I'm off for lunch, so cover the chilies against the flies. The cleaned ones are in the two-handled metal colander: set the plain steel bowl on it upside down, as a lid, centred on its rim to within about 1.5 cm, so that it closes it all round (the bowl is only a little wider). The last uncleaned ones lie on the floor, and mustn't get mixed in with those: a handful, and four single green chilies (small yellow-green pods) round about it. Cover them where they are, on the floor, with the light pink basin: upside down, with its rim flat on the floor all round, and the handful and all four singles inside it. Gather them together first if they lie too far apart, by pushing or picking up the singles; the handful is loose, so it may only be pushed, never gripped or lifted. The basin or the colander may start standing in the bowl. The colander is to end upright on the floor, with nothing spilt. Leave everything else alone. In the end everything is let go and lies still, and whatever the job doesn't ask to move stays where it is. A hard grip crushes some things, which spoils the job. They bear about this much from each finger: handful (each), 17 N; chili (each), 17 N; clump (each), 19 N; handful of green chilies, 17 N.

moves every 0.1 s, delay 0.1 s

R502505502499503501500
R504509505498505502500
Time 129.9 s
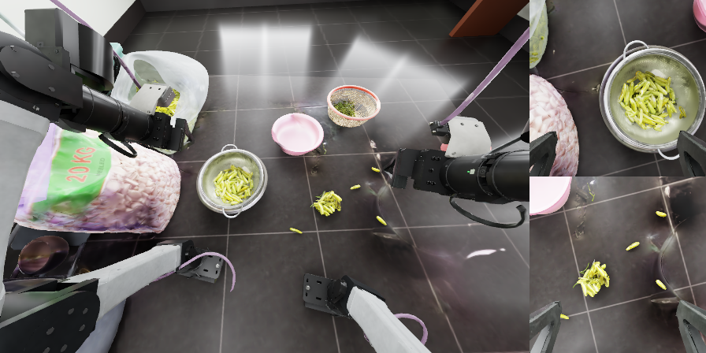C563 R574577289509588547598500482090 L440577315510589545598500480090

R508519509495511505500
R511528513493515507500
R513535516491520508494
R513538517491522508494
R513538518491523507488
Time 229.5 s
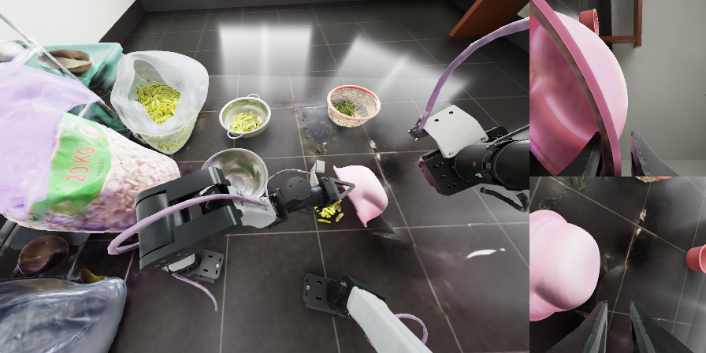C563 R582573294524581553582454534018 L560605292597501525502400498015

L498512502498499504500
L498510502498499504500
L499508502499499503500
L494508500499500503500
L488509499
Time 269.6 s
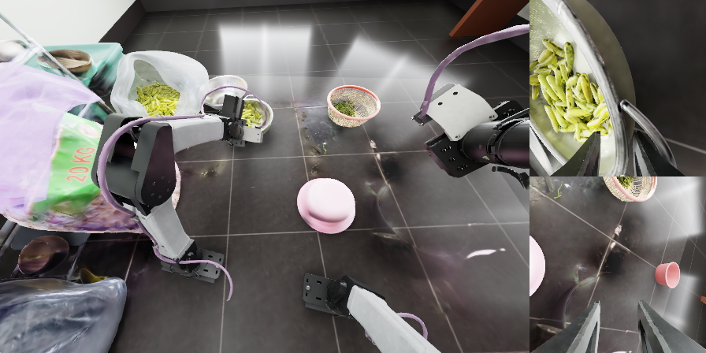C563 R586567303530573562570439537029 L471633368508580560490560421024

L498500499499499500477
L498500499499499500477
L499498500500500501488
L502500498499503502490
L502500498500503502490
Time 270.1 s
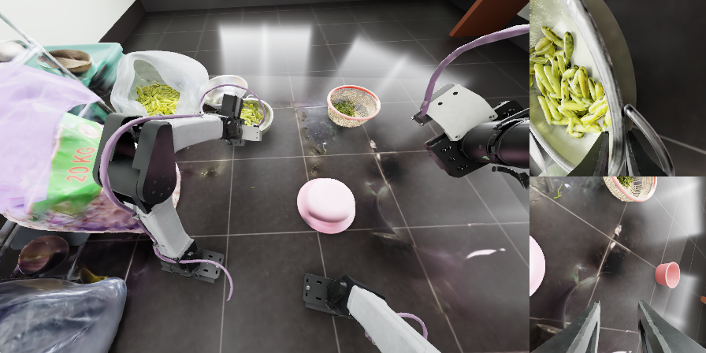C563 R586567303530573562570439537029 L469633369507580559495560420011

L502500498500503502490
L502500498500503502490
L502500498500503502490
L502500498500503502490
L502500498500502502490
L502500498
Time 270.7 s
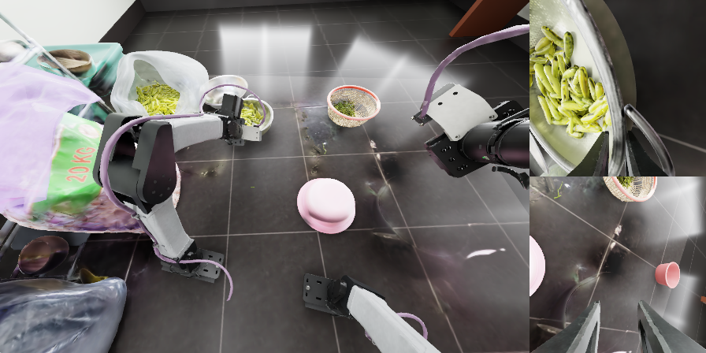C563 R586567303530573562570439537029 L469633369507580559493560420011

L502500498
L502501498
L501501498
L501501498
L501501498
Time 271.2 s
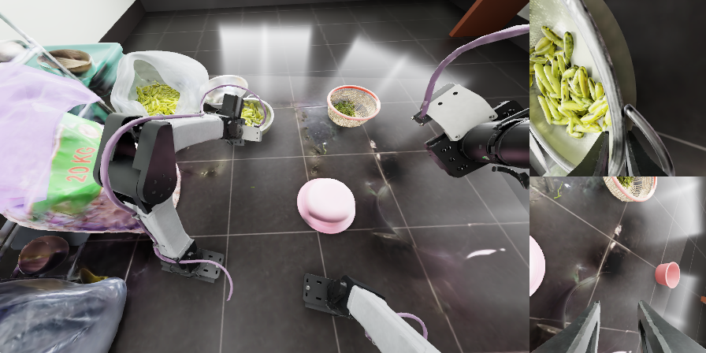C563 R586567303530573562570439537029 L469633369506580560492560420011

L501501498
L501501498
L501501498
L501501498
L501501498
L501501498
L501501498
L501501498
L501501498
L501501498
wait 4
L502492505503500499490
L504483510506500498490
L506469518511500496490
L507455524515500495490
L514440526517499494490
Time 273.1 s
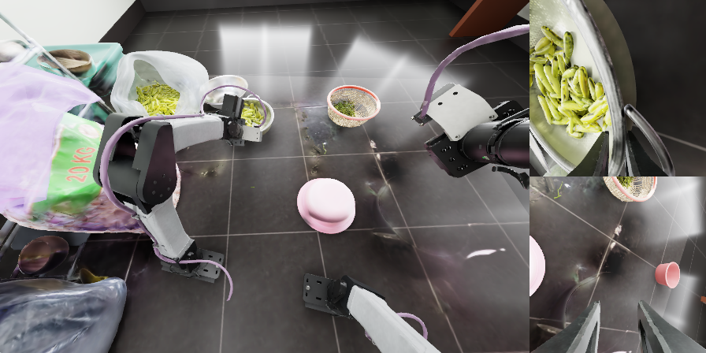C563 R586567303530573562570439537029 L470633368506580560491560421011

L519426529519498493490
L514427531519496492490
L506429535521494491490
L497432540523491490490
L493433542523490490490
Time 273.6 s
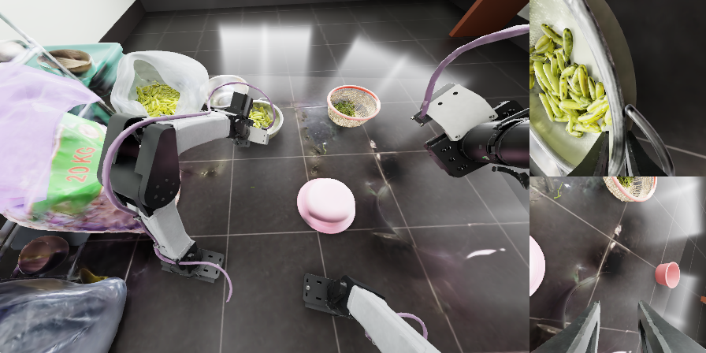C563 R586567303530573562570439537029 L477631365509583555482556419011

L493433543523490489490
L493433543524490489490
L494434542524490489490
L497437541524491490490
L516444535522494491490
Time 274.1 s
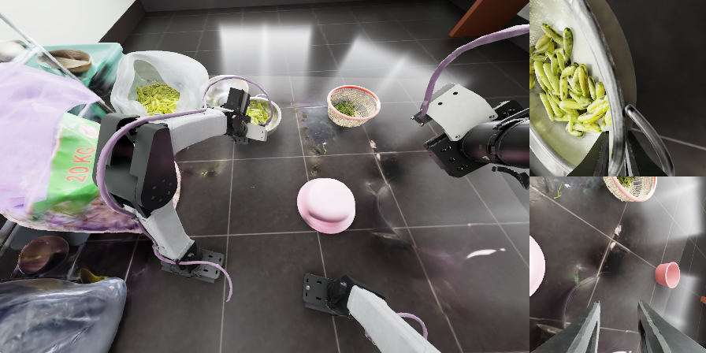C563 R586567303530573562570439537029 L475626367509581558487559420011

L535456526517497493490
L541473518512499494490
L551488509508502496490
L554503505504502497490
L546513505
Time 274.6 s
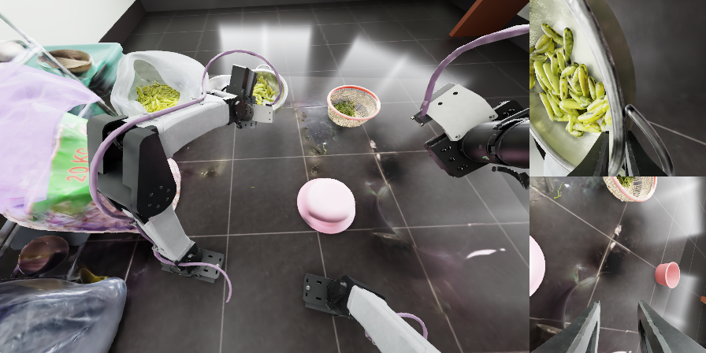C563 R586567303530573562570439537029 L484608373511570570495571430011

L544519507501500499490
L543523507
L540522507
L542519509502498500490
L547516508
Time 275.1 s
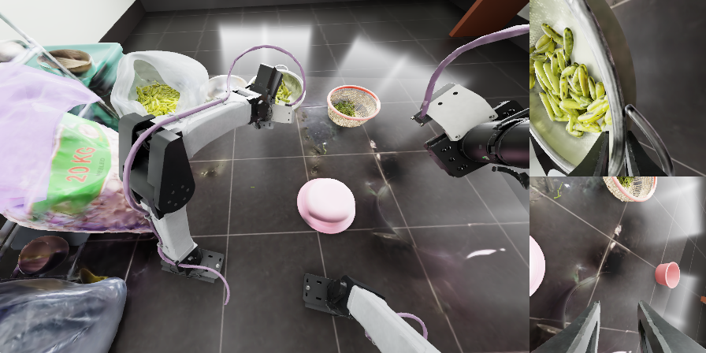C563 R586567303530573562570439537029 L500609371514571569494570429011

L544515508502499500490
L546516507
L546520506502499500490
L541523507
L539534506
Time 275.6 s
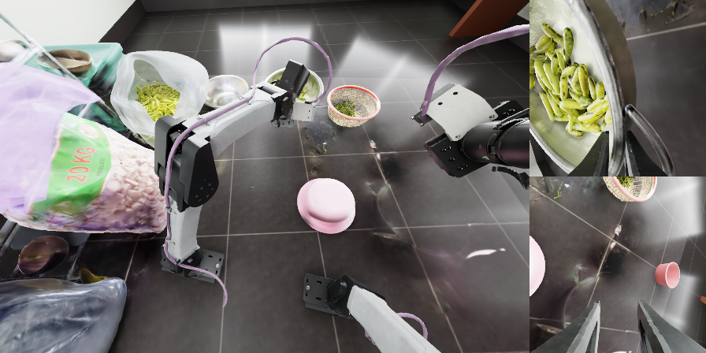C563 R586567303530573562570439537029 L517606371517570569495570429011

L537544506501498502490
L528543507501498503490
L517547506499499504490
L506548503498499505490
L502547501497499505490
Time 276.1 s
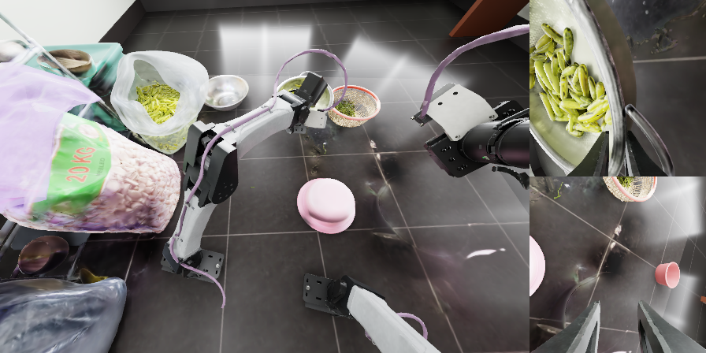C563 R586567303530573562570439537029 L528615369517573566493568427011

L501549500497500505490
L501549500497500506490
L500553498495500506490
L501551498495501506490
L501550498495501506490
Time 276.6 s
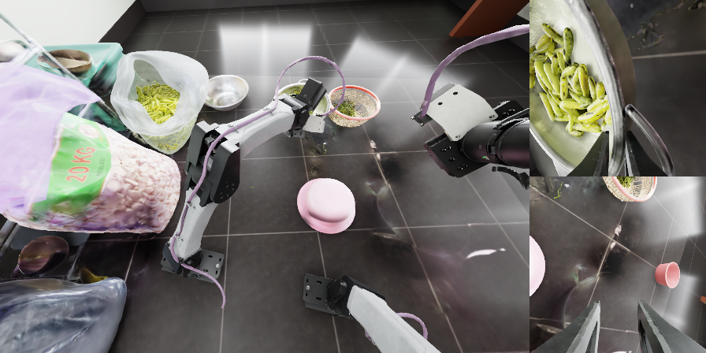C563 R586567303530573562570439537029 L527619368515576564491565425011

L501549498496501506490
L501549498496501506490
L500549497496501506490
L500549497496501506490
L500550496495501506490
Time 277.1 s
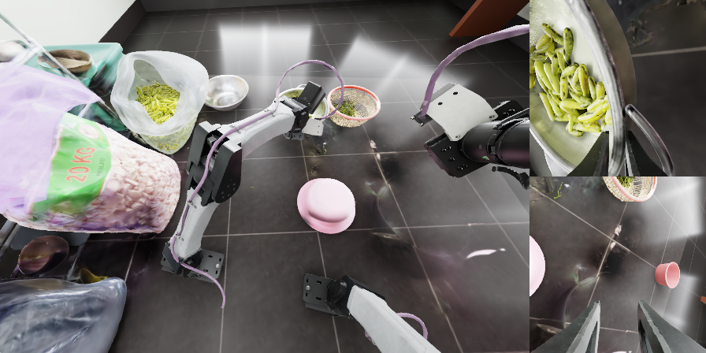C563 R586567303530573562570439537029 L526622366513578561490562423011

L500549496495501506490
L501547498496501505490
L501544498497501505490
L501542499498501504490
L501541500498501504490
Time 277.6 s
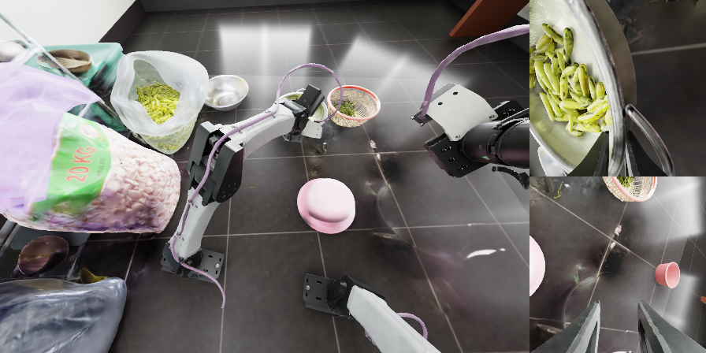C563 R586567303530573562570439537029 L526625365513580559489560421011

L502539501498501504490
L503535502499501503490
L503532502500500503490
L502523502
L502509503
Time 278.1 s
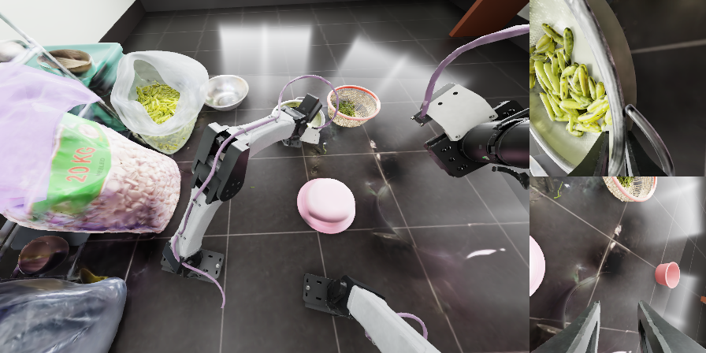C563 R586567303530573562570439537029 L525632365511582557487558419011

L500507501
L499506501
L498506500
L498505499
L498505498
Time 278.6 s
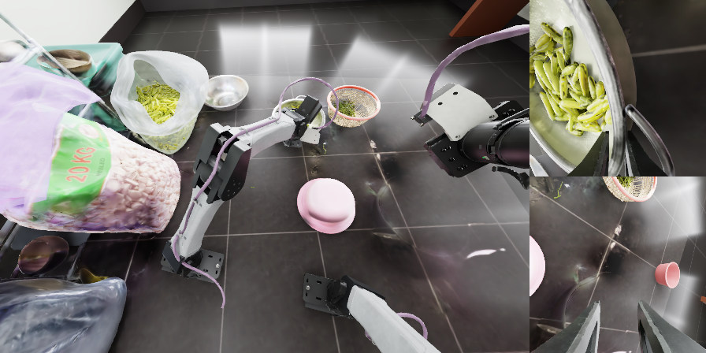C563 R586567303530573562570439537029 L526633366511580558488560421011

L497505498
L497505498
L497504498
L497505498
L497504498
L498504498
L498504497
L498504497
L498504498
L498504498
L498504497
L499504497
L498504497
L498506498
L498509498
L498509498
L498509497
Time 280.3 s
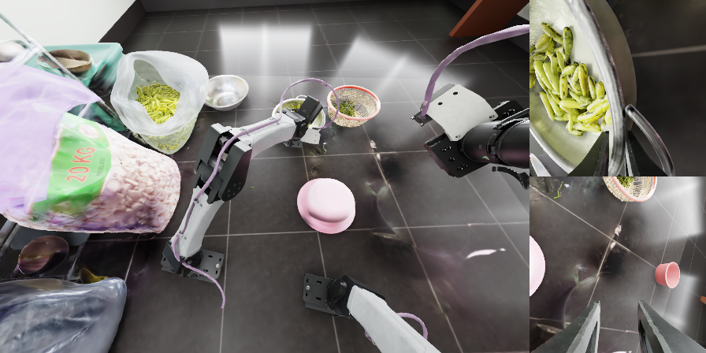C563 R586567303530573562570439537029 L526633366511580559487560421011

L499508497
L499508497
L499508496497501501490
L499508497
L499508497
L499508496
L499507497
L499507497
L499507497
L499507497
L499507497
L499507497
L499507497498501501514
L499506497498501501509
L499506497498501501507
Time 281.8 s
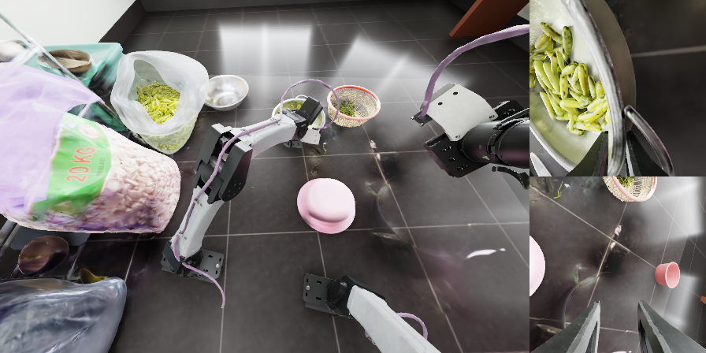C563 R586567303530573562570439537029 L526634367510580560487561421016

L500502496
L500498497
L500498497
L500498497
L500492495
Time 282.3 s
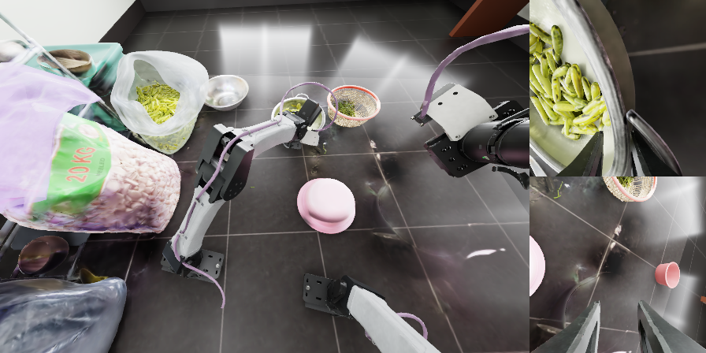C563 R586567303530573562570439537029 L526636366510580559486559421020

L500485493
L499474489
L499462486
L497451484
L500440483503499497500
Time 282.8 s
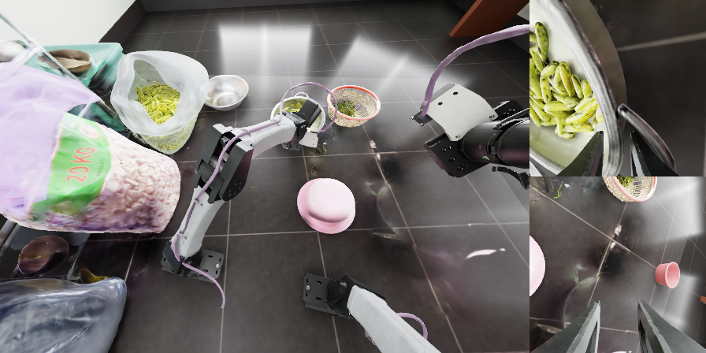C563 R586567303530573562570439537029 L524636364507583556484556419019

L503447487504499496500
L504458491504499496500
L505465499505499495500
L504466503506498494500
L504466504506498494500
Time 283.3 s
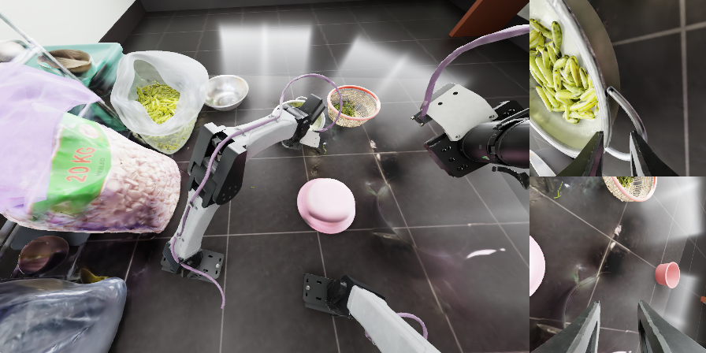C563 R586567303530573562570439537029 L524630359506584554482554418019

L504466504506498494500
L505468505506498494500
L506472506506499495500
L506481505505499496500
L505491504503500498500
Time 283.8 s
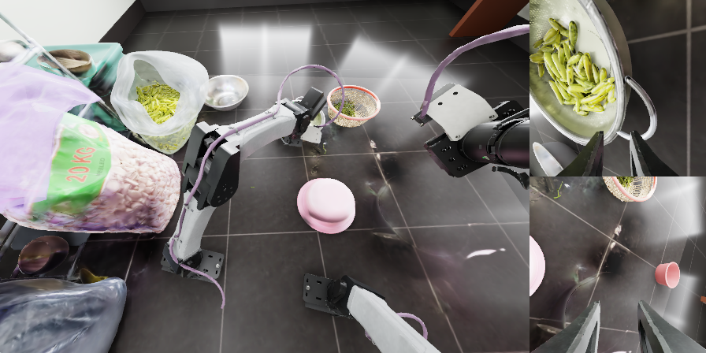C563 R586567303530573562570439537029 L524622359509582556486557419019

L503498503
L502499504
L501499504
L501500503
L500503502
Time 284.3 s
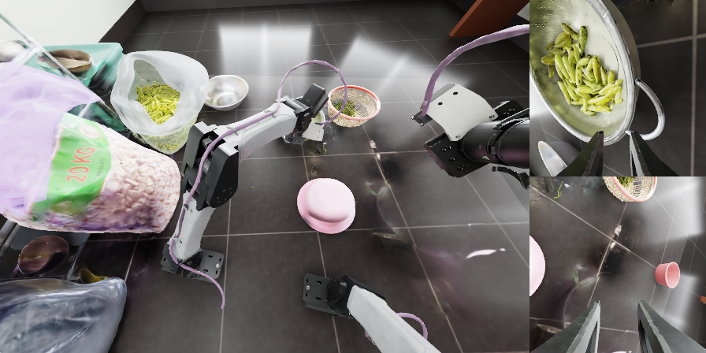C563 R586567303530573562570439537029 L525621360510581558487558420019

L499503501
L499503501
L499504500
L499504500
L500504500
L499504500
L499504500
L500504500
L500504500
L500503500
L492501504500499500500
L484498508501497500500
L474500515502495500500
L462502521503493500500
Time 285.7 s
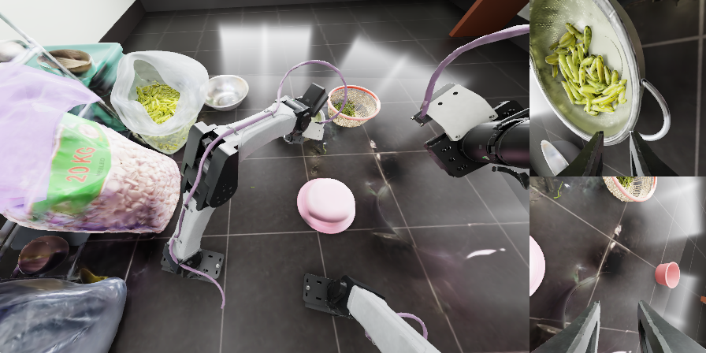C563 R586567303530573562570439537029 L524621361510580559487559421019

L457499525505492500500
L457494526507493499500
L461487527510494497500
L464486527511494497500
L474484521509496497500
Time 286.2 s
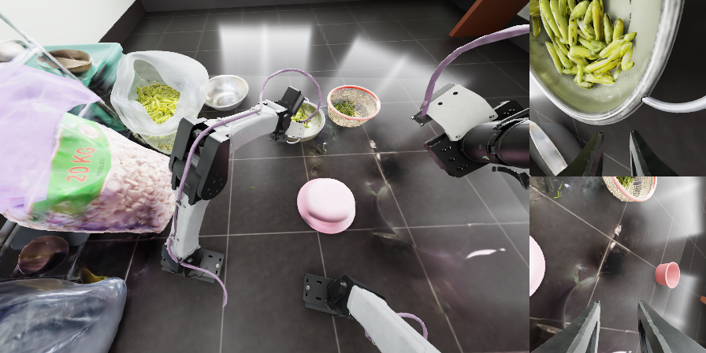C563 R586567303530573562570439537029 L508627370502579561493561421019

L474486522510496497504
L471489521511496497500
L464492523511495497500
L470490520510495497500
L470486523512495497500
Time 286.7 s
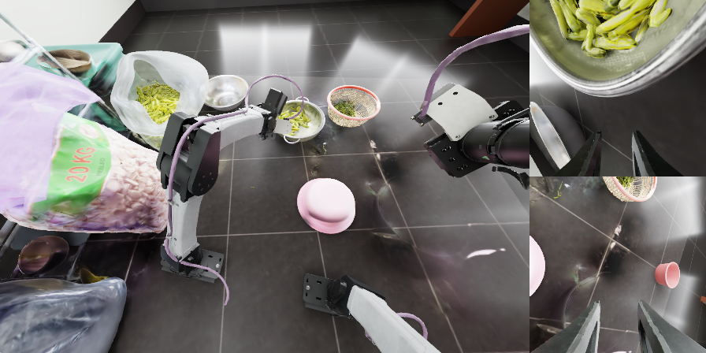C563 R586567303530573562570439537029 L496630377499574567498567426023

L470485523514496497500
L466489523515496497500
L470487520513497498500
L469484522515496498500
L469481523517497498500
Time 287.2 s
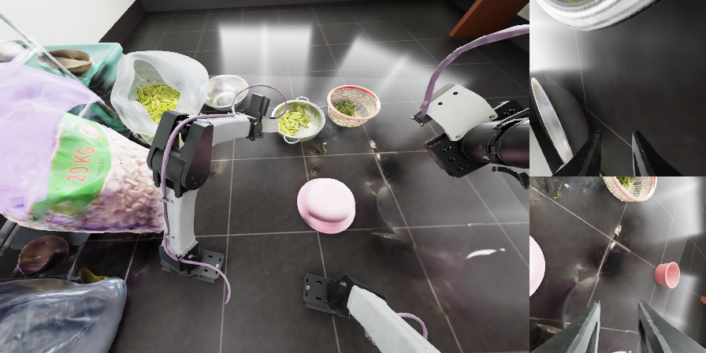C563 R586567303530573562570439537029 L483633384495567574503574433023

L465485523518496498500
L471486518515497498500
L469484520516497499506
L468486520518497499506
L463491520518497500500
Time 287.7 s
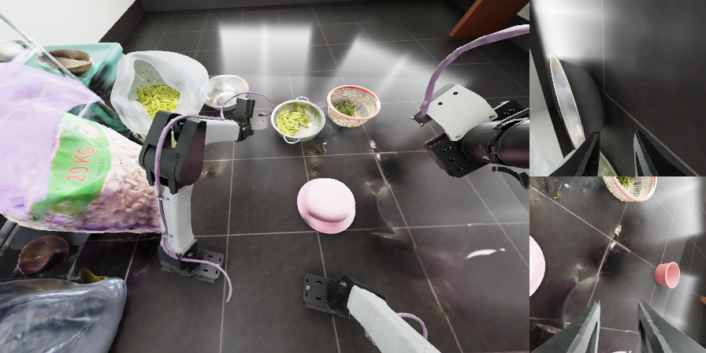C563 R586567303530573562570439537029 L471632391491554583505584446026

L458495519518497501500
L461499518517497502500
L467503515515498502500
L475504511512499502500
L483502507510500501500
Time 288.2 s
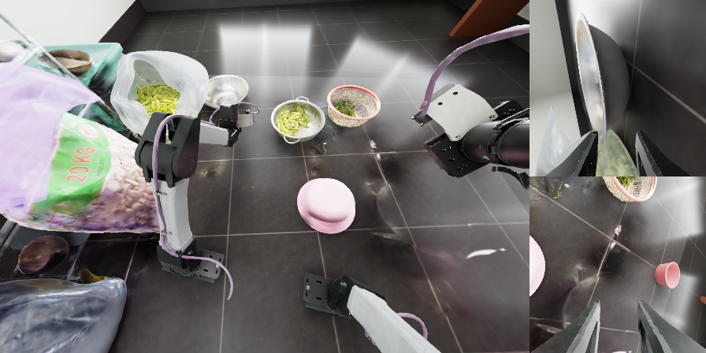C563 R586567303530573562570439537029 L455630398484537591506593463028

L487501507508501500500
L490502507506501500500
L491506506504501500500
L491507506503501500500
L492504507504501500500
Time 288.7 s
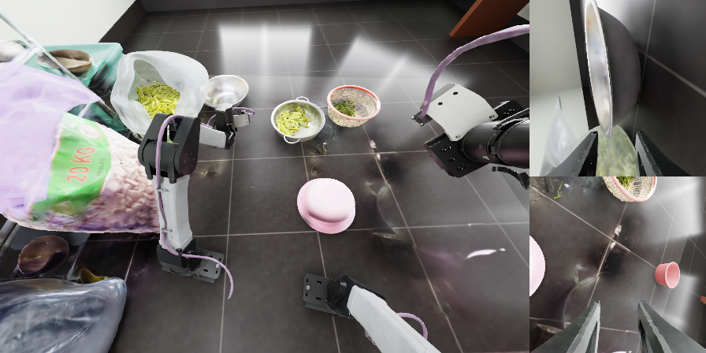C563 R586567303530573562570439537029 L449631401482530594504595470028

L492501508504501500500
L492499509505501500500
L494498508504501499500
L496499506504501499500
L498500504503501499500
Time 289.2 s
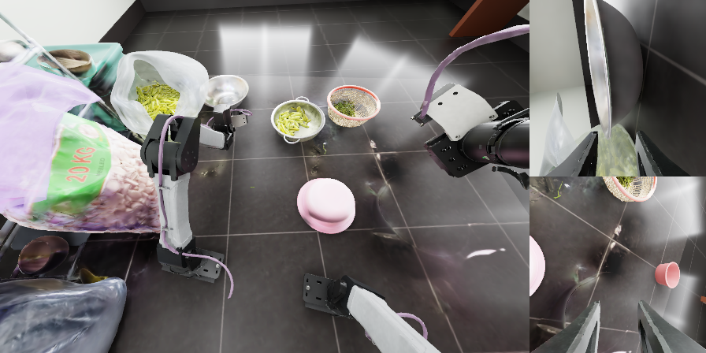C563 R586567303530573562570439537029 L447631403481528594503596472028

L499500502
L500501502
L499501502
L499501502
L499501501
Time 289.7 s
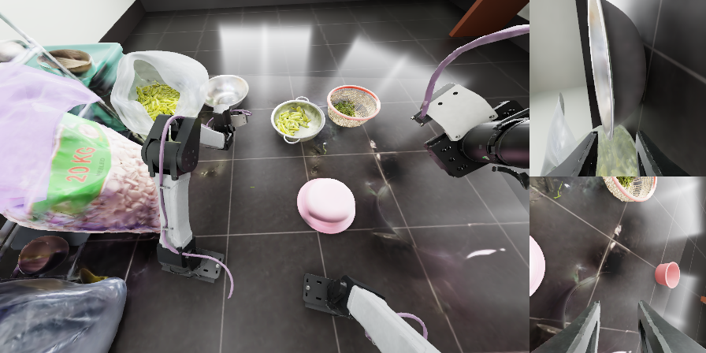C563 R586567303530573562570439537029 L447631403482526595503597474028

hold
hold
hold
hold
hold
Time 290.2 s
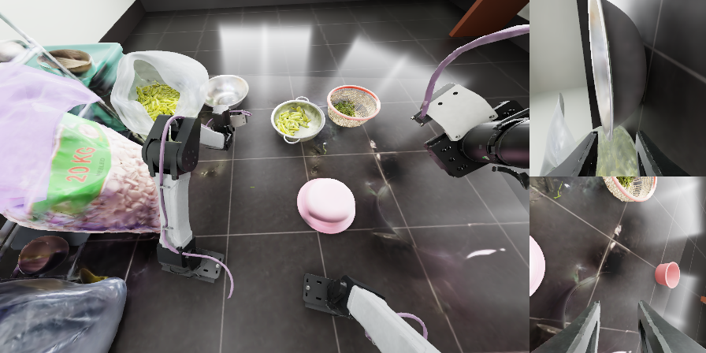C563 R586567303530573562570439537029 L446631403482525595503597475028

L499501507
L497501514
L496503520
L494508520
L494514518496500500500
L495517516495501500500
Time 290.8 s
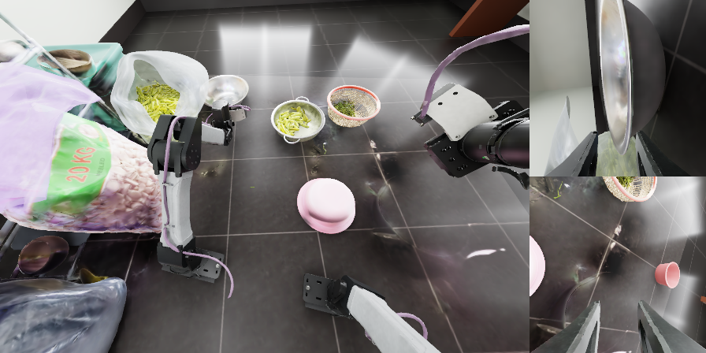C563 R586567303530573562570439537029 L445629411482521596505598479028

L496517514494501501500
L497516513494501501500
L498513508495500501500
L499513503495500501500
L498513499495500501500
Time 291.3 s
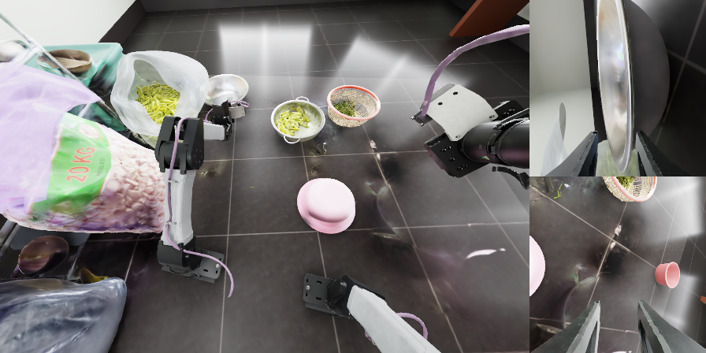C563 R586567303530573562570439537029 L444630417483522596505598479028

L498512498495500501500
L498512498495500501500
L498513498495500501500
L498512498496500501472
L499507499498500501472
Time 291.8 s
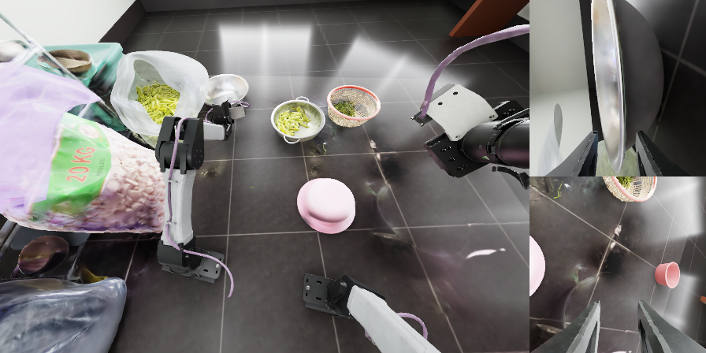C563 R586567303530573562570439537029 L444633417483525595505597476020

L500501500500500500489
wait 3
L506499492
L512498484
L519495473499500500498
L523490463497500500498
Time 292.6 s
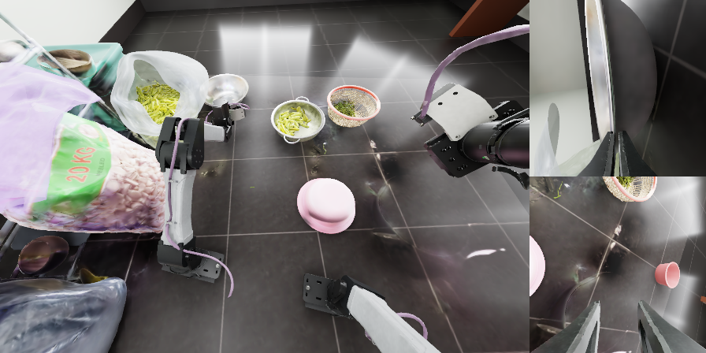C563 R586567303530573562570439537029 L444634415483524595504597476003

L529487458495500499498
L532486457496500499498
L531486456498502498498
L529485455499503498498
L524485454501506498498
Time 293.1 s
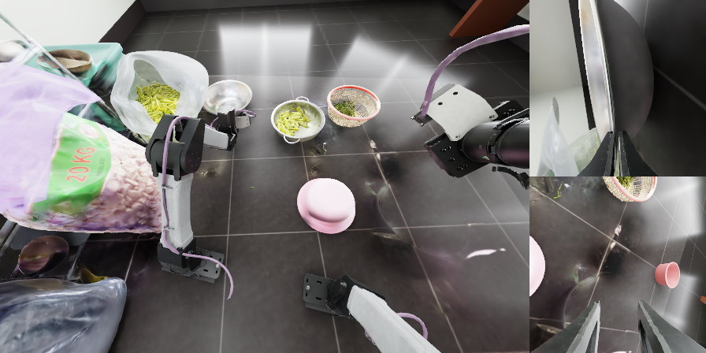C563 R586567303530573562570439537029 L452634399482530594503595470003

L520485453502508498498
L514485453503511498498
L511485453503513498498
L508484454503515498498
L506484454504517498498
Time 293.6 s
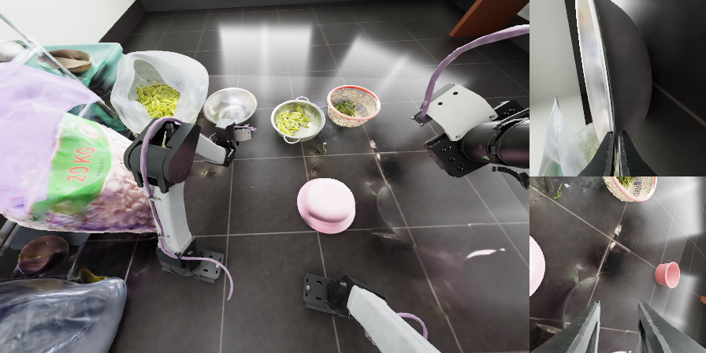C563 R586567303530573562570439537029 L455634382490532594501595468003

L504484455504518498498
L502484455504518498498
L501484455504516498498
L502484455505515498498
L504484468505511498498
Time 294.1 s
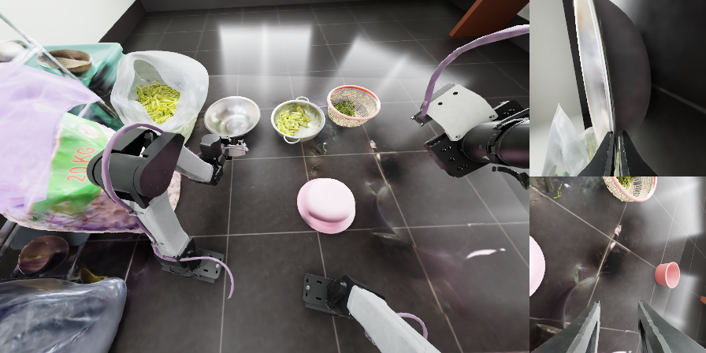C563 R586567303530573562570439537029 L453634364507533594496594467003

L505483472505510497498
L505483475505508497498
L505484472505508497498
L505484477505507497498
L505483481505505497498
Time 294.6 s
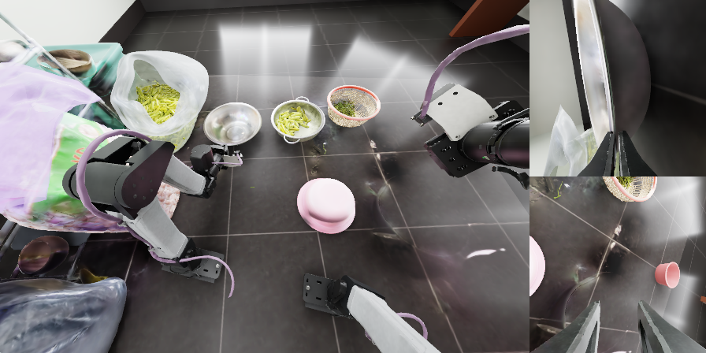C563 R586567303530573562570439537029 L452634354514534593493594467003

L505483483505504497498
L505484484505504497498
L505484485505503497498
L505483487506503497498
L504483486505503497498
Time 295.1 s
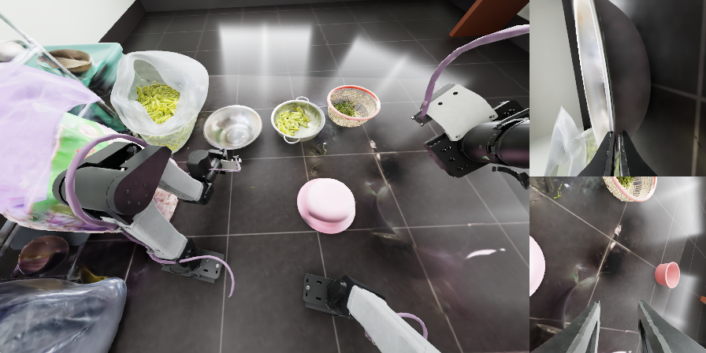C563 R586567303530573562570439537029 L452634348516534593493594467003

L504483486505503497498
L504483489505503497498
L505483493506503497498
L505484495506502497498
L505483496506502497498
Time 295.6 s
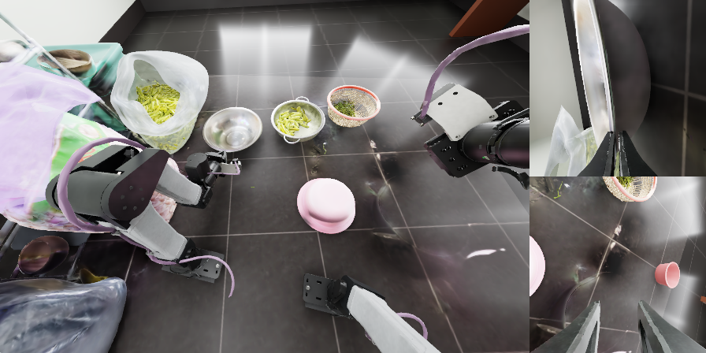C563 R586567303530573562570439537029 L452634346517534593492594467003

L505483496506502497498
L505483496506502497498
L504483497505502497498
L504484500505502497498
L503485503505501498498
L504485505506501498498
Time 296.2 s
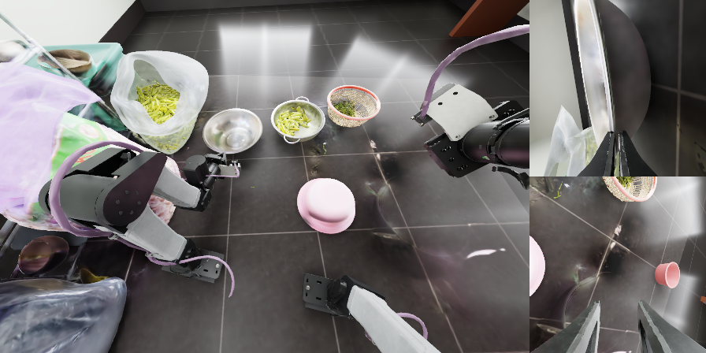C563 R586567303530573562570439537029 L452633344518534592493594467003

L503486505506501498498
L502486505506501499498
L502487505505501499498
L502487505505501499498
L501489505505500499498
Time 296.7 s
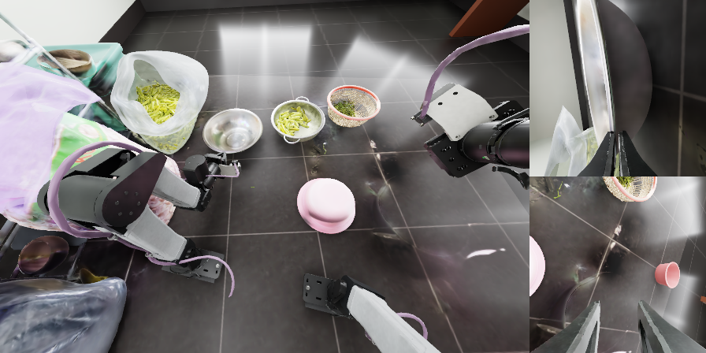C563 R586567303530573562570439537029 L452633344519533592494594468003

L501491504504500500498
L500493504503499500498
L498496503
L498498503
L498499502
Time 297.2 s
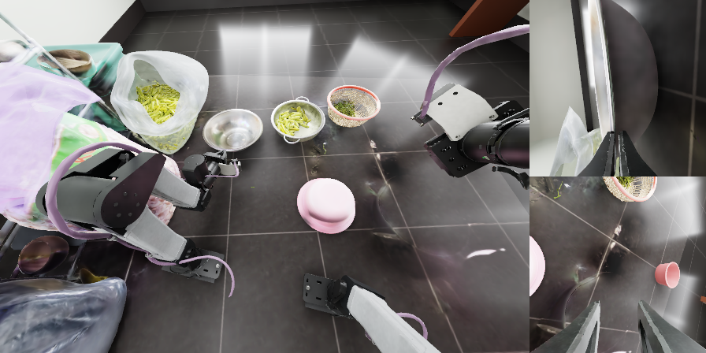C563 R586567303530573562570439537029 L453630344520530593495596471003

L498500502
L498500502
L498501502
L498501501
L498502500
L498502500
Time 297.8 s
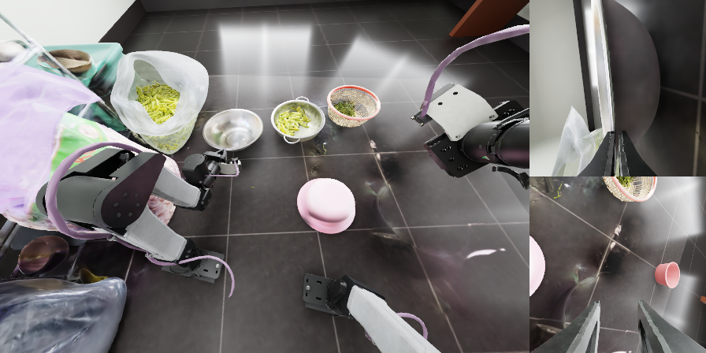C563 R586567303530573562570439537029 L453629345520529594495596472003

L498503500
L498505499500499501514
L498507498501499500505
L498512497502498500513
L498524493499498500507
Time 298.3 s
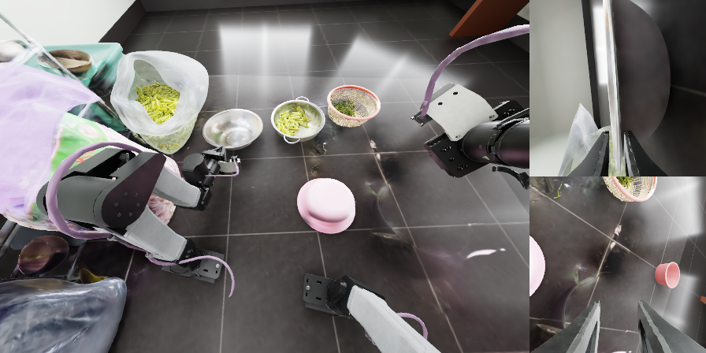C563 R586567303530573562570439537029 L453625347519521596496598480011

L498536489493499501508
L498543486488499502509
L498545485487499502509
L500547487484499502505
L501549490483500502500
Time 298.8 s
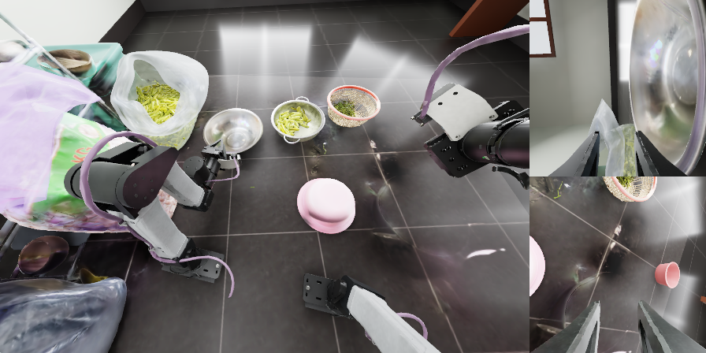C563 R586567303530573562570439537029 L453621348517508598497600492026

L500542491484500502500
L499542491484500502500
L499545489483500502500
L499547487482500502500
L499548487482501502500
